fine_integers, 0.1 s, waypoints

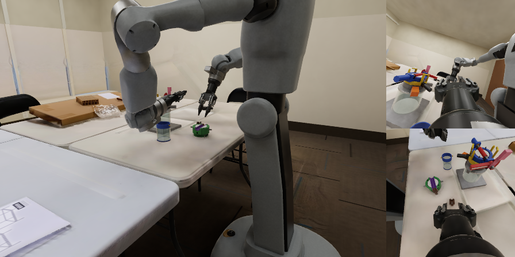R 358 -147 64, 12 49 -86, 97 -23 0, 45. L 364 34 202, 3 -99 15, -94 2 33, 32. Camera -246 975 371, 49 -82 -29, -86 -51 0
35837,-14703,6353,-21633,-17091,-5880,4461,36362,3433,20153,12452,-8442,10300,3218

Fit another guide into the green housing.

35845,-14704,6376,-21544,-16978,-5889,4560,36868,3725,20682,12110,-7578,10581,3214
